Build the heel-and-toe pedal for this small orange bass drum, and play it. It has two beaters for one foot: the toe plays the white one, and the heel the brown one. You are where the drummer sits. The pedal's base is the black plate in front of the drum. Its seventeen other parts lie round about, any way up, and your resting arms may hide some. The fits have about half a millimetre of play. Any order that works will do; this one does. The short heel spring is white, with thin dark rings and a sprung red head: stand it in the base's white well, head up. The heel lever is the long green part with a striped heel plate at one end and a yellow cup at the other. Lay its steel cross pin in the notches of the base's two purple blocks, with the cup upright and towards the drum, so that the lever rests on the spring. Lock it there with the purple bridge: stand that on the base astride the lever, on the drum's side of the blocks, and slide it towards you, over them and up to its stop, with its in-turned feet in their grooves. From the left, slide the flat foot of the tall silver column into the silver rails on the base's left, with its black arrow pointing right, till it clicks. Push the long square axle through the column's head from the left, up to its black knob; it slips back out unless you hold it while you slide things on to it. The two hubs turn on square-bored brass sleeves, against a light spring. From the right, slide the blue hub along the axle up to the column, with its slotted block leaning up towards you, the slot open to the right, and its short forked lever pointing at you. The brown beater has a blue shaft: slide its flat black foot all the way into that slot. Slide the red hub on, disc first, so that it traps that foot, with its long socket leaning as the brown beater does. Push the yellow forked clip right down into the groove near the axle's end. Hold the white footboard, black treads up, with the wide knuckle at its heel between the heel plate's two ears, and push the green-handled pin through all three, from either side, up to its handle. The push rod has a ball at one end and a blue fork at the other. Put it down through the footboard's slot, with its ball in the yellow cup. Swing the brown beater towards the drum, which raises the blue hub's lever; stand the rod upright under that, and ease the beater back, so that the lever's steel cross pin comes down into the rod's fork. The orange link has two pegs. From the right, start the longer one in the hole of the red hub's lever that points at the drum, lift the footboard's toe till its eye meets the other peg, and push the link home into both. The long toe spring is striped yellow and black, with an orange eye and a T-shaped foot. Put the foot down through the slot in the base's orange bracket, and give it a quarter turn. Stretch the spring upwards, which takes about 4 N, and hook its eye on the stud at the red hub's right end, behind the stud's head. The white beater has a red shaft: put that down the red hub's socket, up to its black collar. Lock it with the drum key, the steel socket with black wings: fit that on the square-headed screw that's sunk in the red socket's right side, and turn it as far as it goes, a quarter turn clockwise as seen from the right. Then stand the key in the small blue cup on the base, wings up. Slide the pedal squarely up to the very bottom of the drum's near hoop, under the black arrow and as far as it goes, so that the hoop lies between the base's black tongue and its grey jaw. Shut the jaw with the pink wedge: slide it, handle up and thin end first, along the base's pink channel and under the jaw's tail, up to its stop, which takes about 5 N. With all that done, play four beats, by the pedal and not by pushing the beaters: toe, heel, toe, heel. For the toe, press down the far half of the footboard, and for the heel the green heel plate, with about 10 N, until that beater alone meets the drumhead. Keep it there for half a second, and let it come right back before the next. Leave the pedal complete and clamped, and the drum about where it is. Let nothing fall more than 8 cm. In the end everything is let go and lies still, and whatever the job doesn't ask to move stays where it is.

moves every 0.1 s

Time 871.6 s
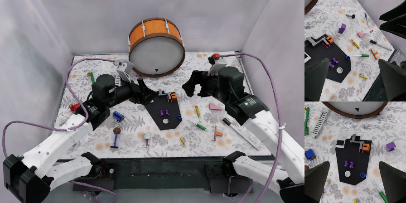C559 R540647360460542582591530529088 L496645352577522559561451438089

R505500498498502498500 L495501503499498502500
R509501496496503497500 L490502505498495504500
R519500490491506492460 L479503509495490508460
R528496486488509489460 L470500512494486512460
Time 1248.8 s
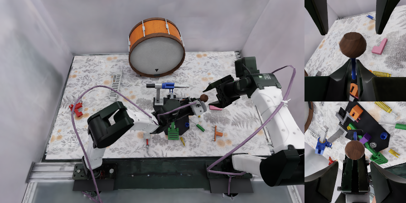C559 R559663352472587541540549423056 L555675357588504548540550423008

L500502500
L499503501
L499502501
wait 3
R499500501
R499501501
R498504502
R497507503
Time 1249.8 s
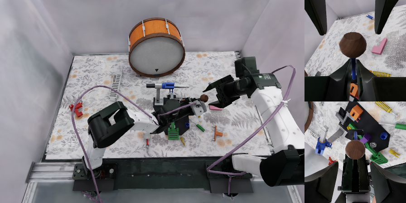C559 R559663352472587541541549423056 L555675357588504548540551423008

R497507503
R498509505
R498513505499501499500
R499514504
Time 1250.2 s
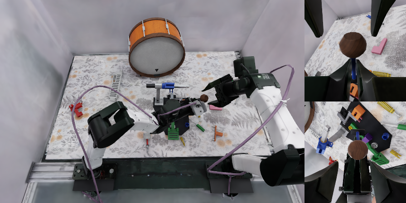C559 R558663353472587541541550424056 L555675357588504548540551423008

R498516504
R499517503
R499516503499502499500
R499517504
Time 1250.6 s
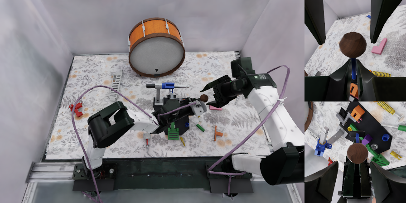C559 R557665354472587541541549423056 L555675357588504548540551423008

R499516504
R500516504
R499516504500502499500
R499517504
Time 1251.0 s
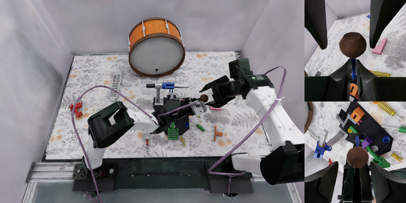C559 R556667355473587541541549423056 L555675357588504548540551423008

R499515503
R500513503
R501512503
R501512502
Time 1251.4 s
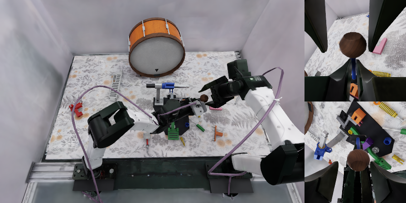C559 R556668356473587542540550423056 L555675357588504548539551423008

R501512501
R501511500
R501511500
R501509500
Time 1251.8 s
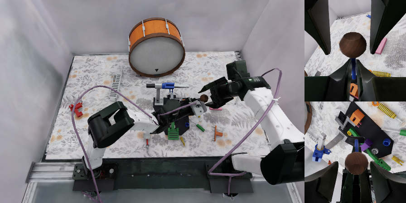C559 R556670356474587542540549423056 L555675357588504548539551423008

R501505501
hold
hold
hold
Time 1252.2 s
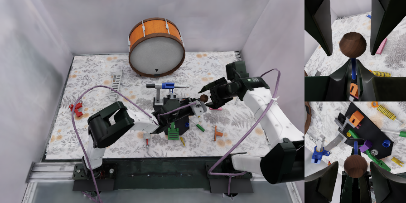C559 R556671356474587542540549423056 L555675357588504548539551423008

hold
hold
R500500499500500499460
R500500499500500499460
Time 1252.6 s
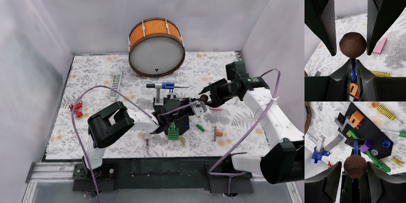C559 R556671356474587542540549423041 L554675357588504548540551423008

R500500499500500499460
R500499499500500500464
R500499499500500500464
R500499499500500500463
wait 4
L501501499499501500514
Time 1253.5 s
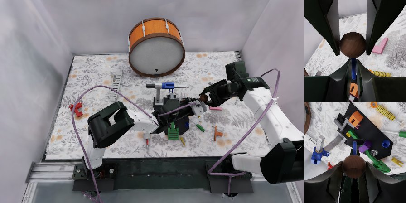C559 R556671356474587542540549422038 L554675357587504548540551424008

L501501499499501500514
L501500499499501500512
hold
hold
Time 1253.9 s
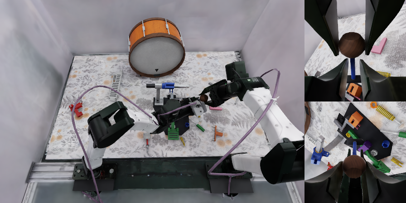C559 R556671356475587542540549422038 L555675357588505548539551423021

hold
hold
hold
hold
hold
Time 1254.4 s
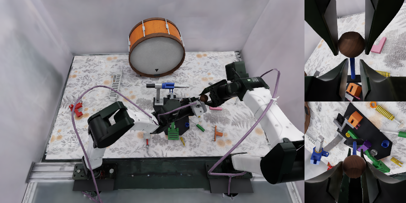C559 R556671356475588541540548422038 L555676357588505547539550423021

hold
L500498500
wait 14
L497499498
L494500495500501500500
L487500492
L480500488
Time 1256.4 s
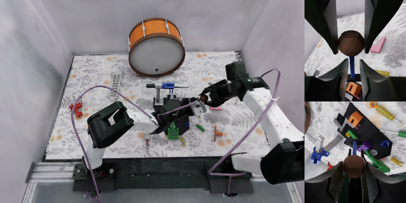C559 R556671356475587542540548422038 L553676356588505547539550422021

L474499485
L472498485
L467493492502501502500
L462491498503502505500
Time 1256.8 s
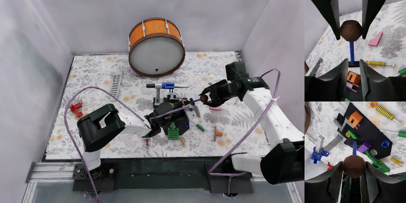C559 R556671356475587542540548422038 L546674352589505546538550422021

L456488506504503508523
L451491512505503511523
L451498512504504514516
R499499501500499499490 L452507506503506516500
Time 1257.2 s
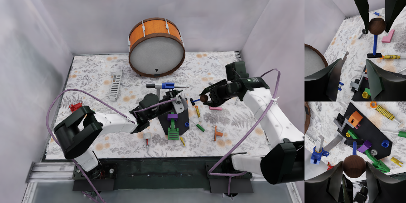C559 R556671356475587542540548422038 L533663357589504546536556425043

R498499501501497497490 L452513501502507518500
R497498501502496496490 L451516497501507518500
R496498501502496497490 L465521495499506515500
R495496502503493494490 L465522491499507514500
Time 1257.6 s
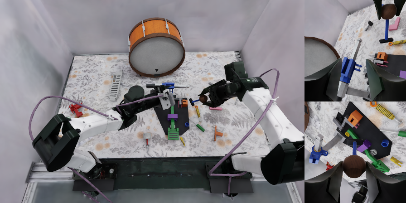C559 R556671355475588541542548423038 L520658358590509543529562427043

R495494503504491491490 L462525488498507515500
R494493505506488489490 L453525487498507515500
R496495505504491490490 L463520489498505512500
R497498504504491489490 L466520484498507511500
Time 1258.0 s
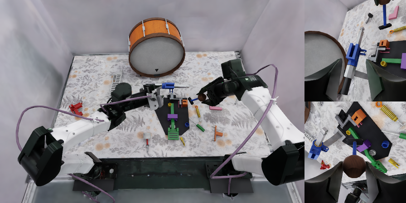C559 R553668356477587544551549429038 L509655357591513540522566428043

R497499504504490488490 L465527479496508512500
R494498505504488486490 L456529477496508513500
R496499505504490489490 L466526481496506510500
R495497507505489486490 L471527486496509510500
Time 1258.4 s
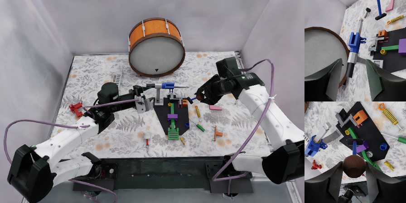C559 R551667356480587545560547436038 L498654354591516538517569430043

R495496506506487484490 L473534491495511510500
R492493507507485482490 L475541509495512510500
R492492508508485482490 L483538521497513508500
R496494507507488483490 L495535526498515505500
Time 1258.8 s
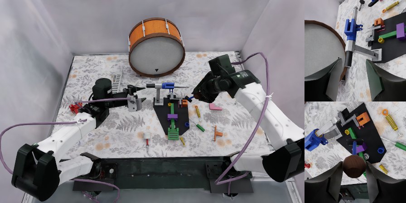C559 R548664357484586548573543447038 L491659357592523532508569428043

R497495506506488483490 L496529530500515502500
R497494506507488483490 L494522530502514499500
R496493507507489483490 L492518531503513498500
R494491507508487482490 L490520530504512497500
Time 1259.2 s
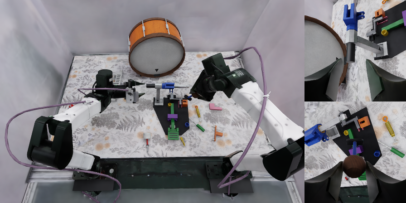C559 R545662357489585552583537458038 L489667369594525522500568427043

R492488507509486480490 L489521528504511496500
R490486507510485478490 L490519519503509496500
R489485507511484477490 L492515511502508496500
R487486512511485477490 L496509502502507497500
